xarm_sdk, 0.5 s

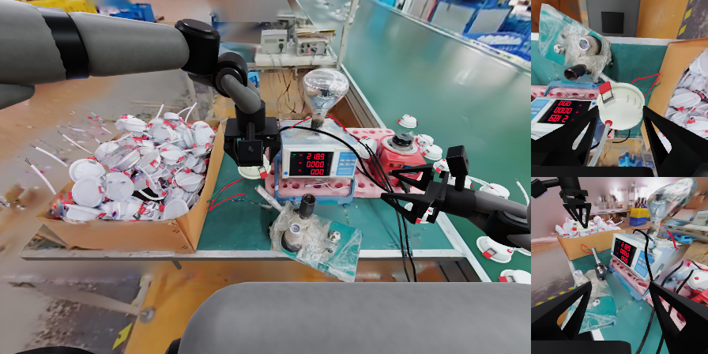R 391 -224 195, 58 79 -22, 80 -59 -3, 88. L 434 88 231, -2 -1 -100, -3 100 -1, 68. Base. Camera 64 59 556, 70 0 -72, 0 -100 0
right.set_servo_cartesian([390.8, -223.9, 194.8, -172.4, -77.3, 46.1])
right.set_gripper_position(835)
left.set_servo_cartesian([433.6, 87.5, 230.6, -179.3, -0.9, -178.0])
left.set_gripper_position(643)
base.move(0.0, 0.0, 0.0)

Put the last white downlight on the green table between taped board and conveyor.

right.set_servo_cartesian([390.9, -182.7, 200.4, -174.2, -79.4, 54.9])
right.set_gripper_position(848)
left.set_servo_cartesian([421.6, 12.2, 230.4, -179.6, -0.6, -188.2])
left.set_gripper_position(424)
